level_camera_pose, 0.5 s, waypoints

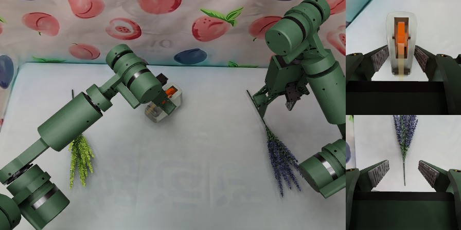R 277 800 429, 6 100 -6, -97 4 -26, 70. L -30 870 489, 22 95 23, 70 0 -71, 57. Camera 921, 0 89 46, 100 0 0
R569700357506600494403504474070 L493718372522595523570500429057

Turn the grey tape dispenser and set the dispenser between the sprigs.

R569700357506600494403504474072 L494718354530595506518501402016
